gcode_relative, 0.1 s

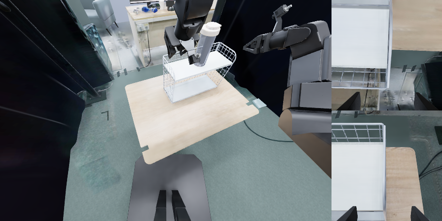R 724 -393 306, 75 32 -58, 39 -92 0, 49. L 610 -16 332, 39 16 -91, -41 91 -1, 50. Base. Camera 218 24 544, 50 0 -86, 0 -100 0

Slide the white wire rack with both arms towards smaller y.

T1 G91 G1 X-1.0 Y-0.6 Z-0.5 A0.0 B0.0 C0.0 S50.0
T2 G91 G1 X-0.8 Y-0.6 Z-0.4 A0.1 B0.0 C-0.2 S50.4
